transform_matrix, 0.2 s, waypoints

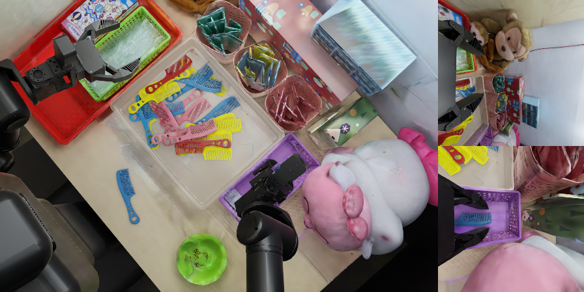R 541 -249 27, 45 0 -89, 0 -100 0, 49. L 469 221 226, 94 -17 -29, -17 -98 1, 94. Camera 400 -159 1262, 5 6 -100, 76 -66 0
right matrix: 0.891 0.001 0.455 0.541 0.002 -1.000 -0.002 -0.249 0.455 0.003 -0.891 0.027; gripper: 0.049
left matrix: 0.282 -0.172 0.944 0.469 -0.041 -0.985 -0.168 0.221 0.958 0.009 -0.285 0.226; gripper: 0.094

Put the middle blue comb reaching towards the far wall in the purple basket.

right matrix: 0.891 0.001 0.454 0.538 0.002 -1.000 -0.001 -0.249 0.454 0.002 -0.891 0.041
